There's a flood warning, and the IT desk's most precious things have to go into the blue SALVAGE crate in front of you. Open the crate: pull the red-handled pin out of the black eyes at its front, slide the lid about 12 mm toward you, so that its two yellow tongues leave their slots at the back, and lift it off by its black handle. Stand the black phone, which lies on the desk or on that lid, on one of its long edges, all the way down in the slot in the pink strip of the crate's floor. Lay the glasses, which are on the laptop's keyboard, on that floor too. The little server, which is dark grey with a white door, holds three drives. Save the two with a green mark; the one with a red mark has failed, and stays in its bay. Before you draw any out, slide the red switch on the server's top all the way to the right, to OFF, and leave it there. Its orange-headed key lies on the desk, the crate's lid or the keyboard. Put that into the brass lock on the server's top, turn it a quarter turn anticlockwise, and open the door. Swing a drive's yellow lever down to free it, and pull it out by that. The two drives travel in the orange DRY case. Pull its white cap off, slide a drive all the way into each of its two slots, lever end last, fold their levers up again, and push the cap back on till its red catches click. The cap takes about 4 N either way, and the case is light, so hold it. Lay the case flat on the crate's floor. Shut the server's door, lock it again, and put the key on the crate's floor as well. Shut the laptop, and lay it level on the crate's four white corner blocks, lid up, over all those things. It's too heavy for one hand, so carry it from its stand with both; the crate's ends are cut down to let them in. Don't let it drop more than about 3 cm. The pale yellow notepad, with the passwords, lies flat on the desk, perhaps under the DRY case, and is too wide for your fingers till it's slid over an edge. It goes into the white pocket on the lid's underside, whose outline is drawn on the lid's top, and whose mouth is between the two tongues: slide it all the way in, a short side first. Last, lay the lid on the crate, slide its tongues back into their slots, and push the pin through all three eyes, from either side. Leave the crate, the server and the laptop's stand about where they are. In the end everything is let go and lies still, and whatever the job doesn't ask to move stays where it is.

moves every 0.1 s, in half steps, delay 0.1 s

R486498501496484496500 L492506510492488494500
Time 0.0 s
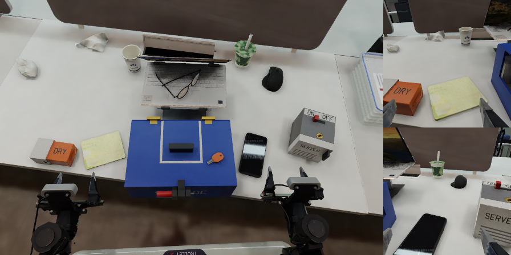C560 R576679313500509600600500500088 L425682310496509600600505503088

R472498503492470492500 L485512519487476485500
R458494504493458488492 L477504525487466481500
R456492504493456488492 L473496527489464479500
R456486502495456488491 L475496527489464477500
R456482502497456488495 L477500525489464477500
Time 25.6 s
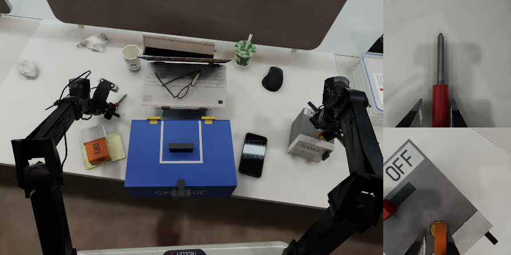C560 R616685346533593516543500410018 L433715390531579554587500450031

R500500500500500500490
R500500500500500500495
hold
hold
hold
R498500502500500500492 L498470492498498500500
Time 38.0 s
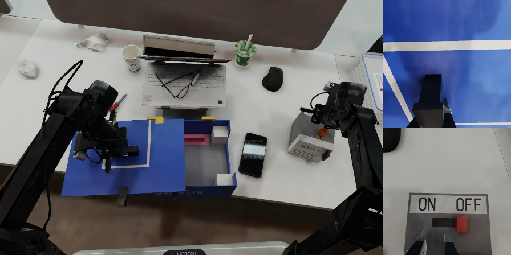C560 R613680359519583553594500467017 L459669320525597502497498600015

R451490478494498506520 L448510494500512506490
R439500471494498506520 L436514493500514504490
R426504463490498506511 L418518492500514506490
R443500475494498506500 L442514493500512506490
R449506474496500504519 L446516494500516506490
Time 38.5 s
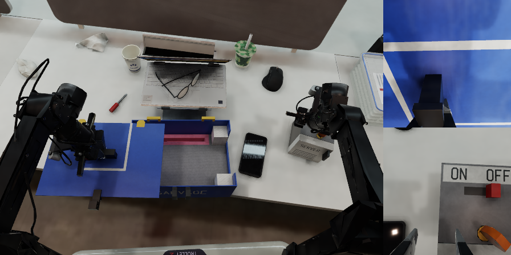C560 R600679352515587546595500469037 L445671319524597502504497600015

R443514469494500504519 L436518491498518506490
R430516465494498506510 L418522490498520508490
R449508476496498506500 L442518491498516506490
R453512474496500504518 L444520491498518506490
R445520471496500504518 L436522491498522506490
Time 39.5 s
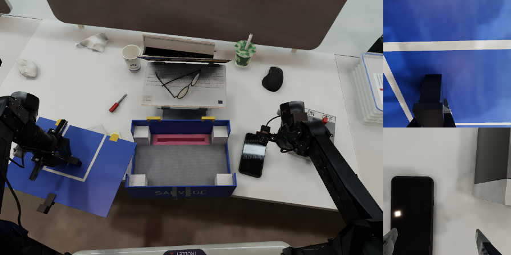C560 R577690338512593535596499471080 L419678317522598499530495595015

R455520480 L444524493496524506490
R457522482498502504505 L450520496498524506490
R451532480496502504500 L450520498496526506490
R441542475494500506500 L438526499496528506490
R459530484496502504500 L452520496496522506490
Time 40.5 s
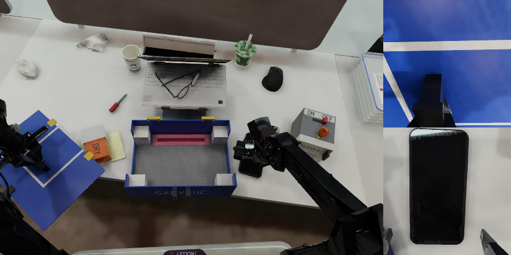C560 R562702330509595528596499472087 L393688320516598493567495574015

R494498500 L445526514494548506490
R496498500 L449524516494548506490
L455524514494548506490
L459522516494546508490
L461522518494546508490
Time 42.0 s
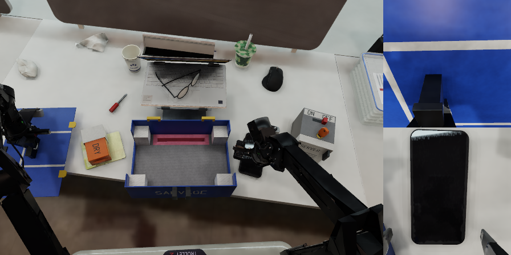C560 R562701330509595529596499471087 L376705340503599485600497502015

L488522499490502506490
L490520498490502506490
L490518496490502506490
L492516494490502506490
L490518494490500506490
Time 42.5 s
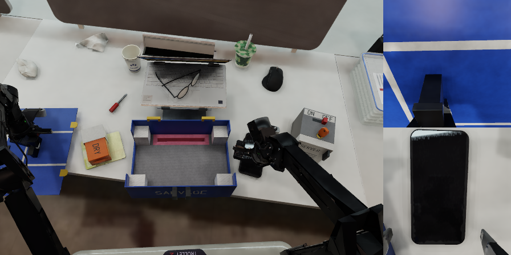C560 R562701330509595529596499471087 L375709342502599484600498501015

L490512492492500506490
L490508490492500506490
L490504490492502506490
L490504490492502506490
L493504488492502504490
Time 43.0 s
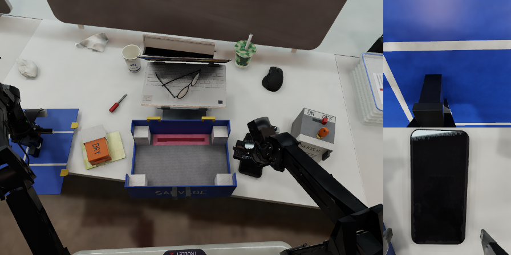C560 R562701330509595529596500471087 L375710343502599483600498501015

L493504486492502504490
L494502490494500504490
L496502494
L498502496
hold
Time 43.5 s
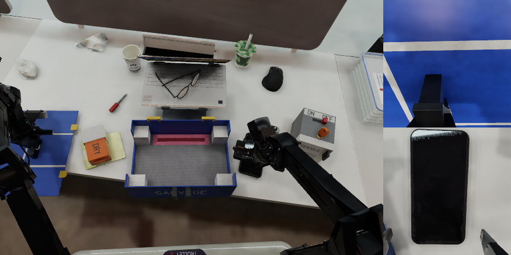C560 R562701330509595529596500471087 L374711342501598481600499501015

hold
R502526510 L500500500500500500514
R503552518 L500500500500500500513
R505566522 L500500500500500500523
R505560522 L500500504502500500514
R503542520 L500502504502500500507
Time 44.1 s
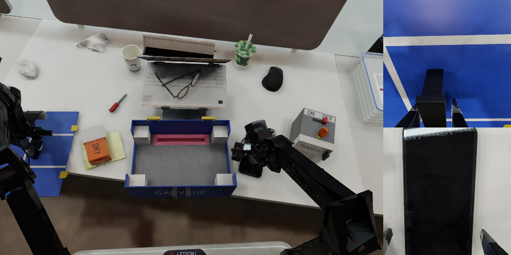C560 R562710332509596528596500471087 L374711341500598479600500500035

R501532514
R502516508 L502484498508500498500
R502508502 L502470496512500499500
R502504500 L500462498516502501500
R502504500 L498470498514502501500
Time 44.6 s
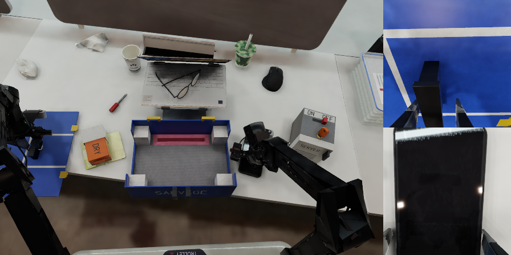C560 R562715335509595529596500471087 L375707340500599483600500501039

L498478498510502500500
L500482500508502498500
L500482500508502498500
L500484500508500498500
L498484500508500500500
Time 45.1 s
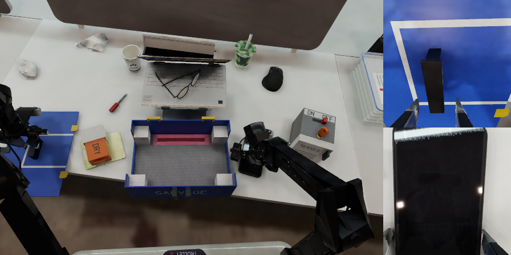C560 R562715335509595529596500471087 L375702340500600490600500501039

L500486500508502500500
L500490500
L500496502
R500500500500500502493
R500500500500500502493
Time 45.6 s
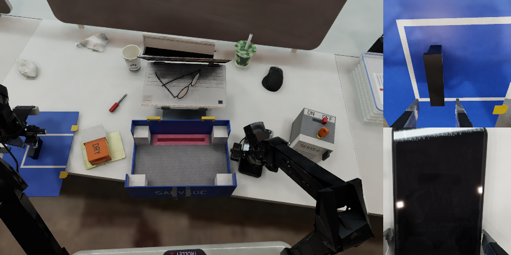C560 R563715335509595529596500471086 L375700339500600493600500500039

R500500500500500500495
hold
hold
hold
R500500500500500500460
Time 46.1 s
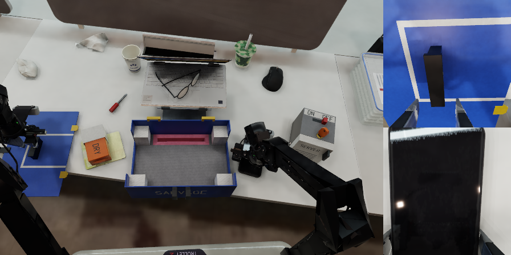C560 R563715335509595529596500471081 L375700340500600494600500500039

R500500500500500500460
R500500500500500500460
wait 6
R506474500502498498490 L528488501504508494500
R510450502 L556478503509518488500
R514438505504496496490 L566474505511522486500
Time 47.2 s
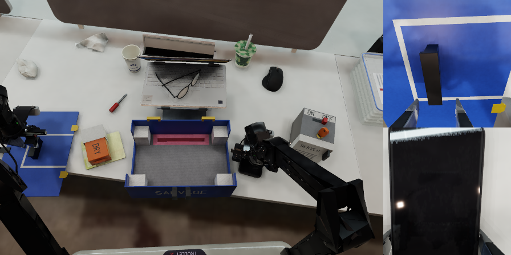C560 R563714334509596528596500472081 L377699339502600495600498498039

R507430512511490488490 L570476507513524487500
R500428510511484480490 L570478503513522485500
R498430510513482477490 L566476503513522487500
R497434512513480477490 L568476505513522487500
R500438510513480475490 L572476505513524485500
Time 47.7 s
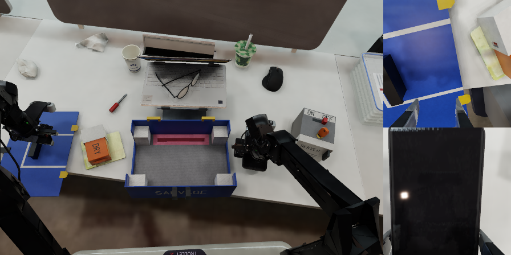C560 R562700335513593533598493482081 L393693339513599504597488480039

R499442512513482477490 L568478505511522484500
R497444512513480477490 L570476503511522484500
R495444512513478477490 L574476501511524484500
R498448510513480479490 L570476501511522484500
R497448512513480479490 L570476503513522485500
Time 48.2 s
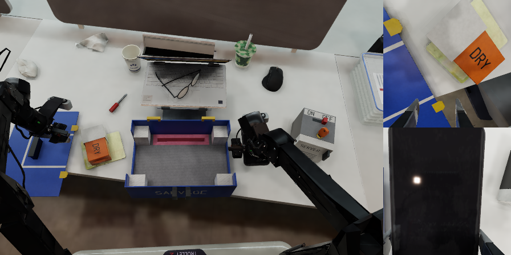C560 R560691336520589542598479500081 L409687340525596509590481462039

R497450512513480477490 L572474501513524485500
R495452512515480477490 L570474503513522485500
R496454510515480479490 L572474503511522484500
R496454510515478477490 L574474503511524484500
R495458512515480479490 L570476501511522484500
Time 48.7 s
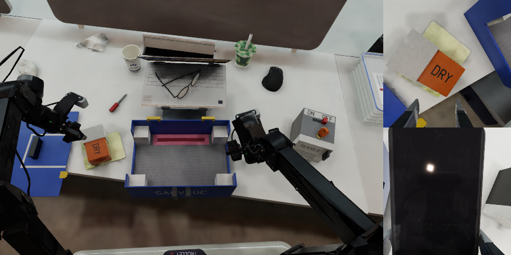C560 R557684336523584550592465516081 L424681340537592513580476445039

R493460512517480479490 L570472501513522483500
R493460512517480479490 L572472501513524483500
R493462512517480481490 L572474503513522483500
R493462512517480481490 L572474503513522483500
R493464512517480479490 L574470503513524483500
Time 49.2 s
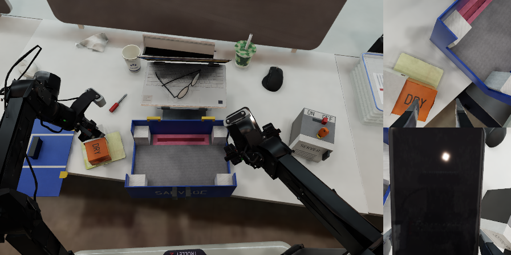C560 R554679336523578559582452531081 L440675340549586514566473430039

R494464510517482481490 L572472503511522484500
R494466510519482481490 L572470503513522485500
R492464510519480481490 L574472501513524483500
R491466512519482481490 L570474503513522483500
R489466512519480481490 L572472503511522482500
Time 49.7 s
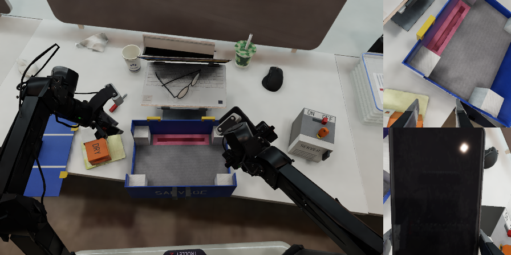C560 R550676335521571567567440543081 L455668340560579512550474417039

R489466512519480481490 L574472503513524483500
R490466510519482483490 L572474503511524482500
R490466510521482483490 L572474503511524482500
R488466509521482483490 L574474503511524482500
R487466511521484483490 L572474501511522482500
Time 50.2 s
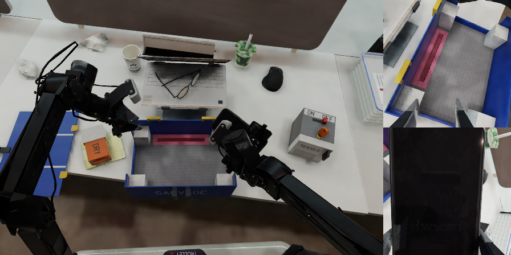C560 R547674335516564575549429550081 L471662341570571508532478408039

R487466511521482483490 L572474501511522482500
R488466509521482483490 L574472501511524482500
R486466509521484485490 L572474501511524482500
R483464511521482485490 L572474499511524482500
R483466511521482485490 L574472499511524482500
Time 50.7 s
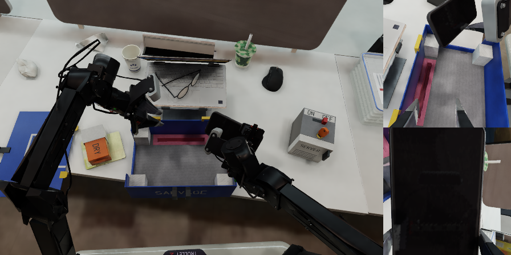C560 R543672335510556582529420552081 L487656341579562501513485402039

R484466509521484487490 L570474497509522482500
R476464509521480483490 L542486496505514488500
R471462511523476479490 L516496499500506494500
R467462511525472477490 L506500502
R465462510527472477490 L504502502
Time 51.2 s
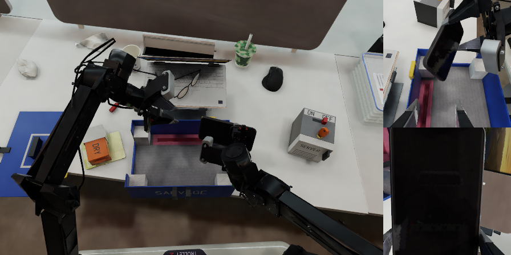C560 R538670335502548588504412548081 L496652341583556496502491400039

R459460512525472477490 L504502500
R457458514525472477490 L504500500
R455460516525472477490 L504500500
R453464514525472475490
R451464516525474477490
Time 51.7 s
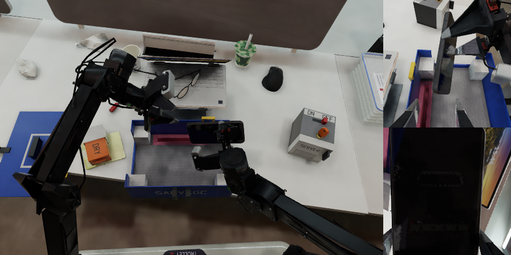C560 R529668337489538592473410535081 L497652341583555495501490401039

R453462516523478481490
R463464512521482487490
R469466511518486493490
R471464513516490499490
R475470511514492501490
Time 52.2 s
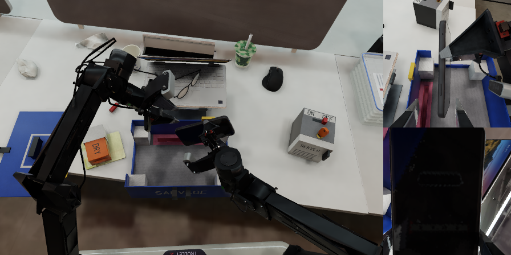C560 R521667338480533592453414521081 L497652341583555495501490401039

R478468509514492501490
R477464511514492503490
R477466511514492503490
R480466509514492503490
R486462509514496505490
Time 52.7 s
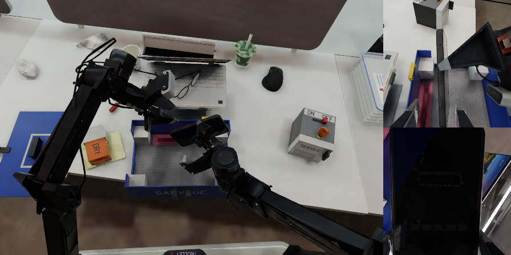C560 R517668339475532591446417514081 L497652341583555495501490401039

R492464508512500509490
R494466506510502510490
R494466506510502510490
R496466506510502510490
R498466508510502510490
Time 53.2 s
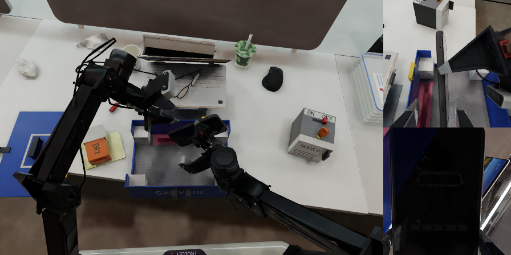C560 R516667339474531591445417512081 L497652341583555495501490401039

R498470506508502508490
R500482504504502504490
R502490502
R502496500
hold
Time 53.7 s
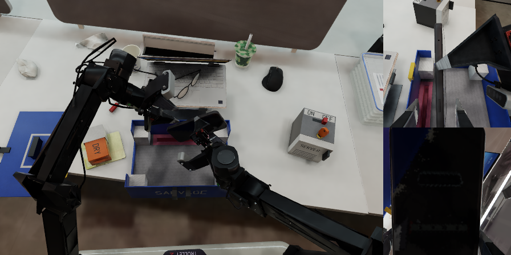C560 R515663340473527593448415510081 L497652341583555495501490401039

hold
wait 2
L516510499
L526518499
L530518499
L516506503
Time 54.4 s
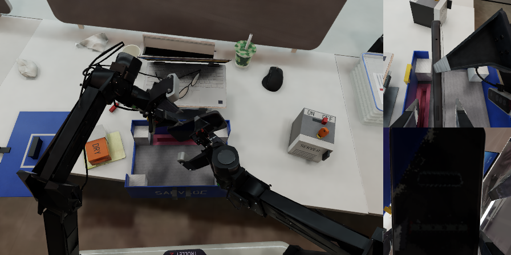C560 R515663340473526593449415510081 L500655340584555493499488401039

L512504505
L510506504
L512508503
L510508502
L510508504
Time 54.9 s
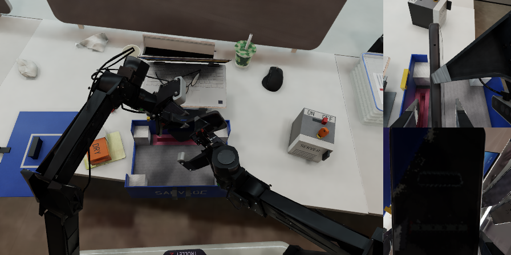C560 R515663340473527593448415510081 L504657340584554493499489401039

L510506504
L510506504502498502500
L504504504
L500502504
L498502506502498504460
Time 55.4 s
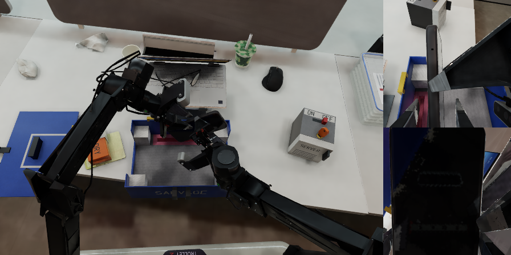C560 R515663340473527593448415510081 L506658340584554493499489401039

L498502506502498504460
L498504504500496504474
L498506502500498502490
L498504502500498502490
R498496502 L498502502502498502490
